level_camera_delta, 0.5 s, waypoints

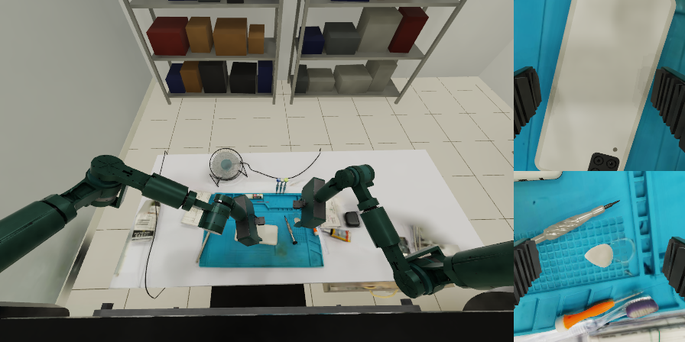R 156 773 314, -26 97 5, 15 -1 99, 80. L -5 802 264, 30 95 4, 16 0 -99, 72. Base. Camera 847, 0 83 56, 100 1 0

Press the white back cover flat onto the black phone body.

R500500500500500500500 L500512500500500500484
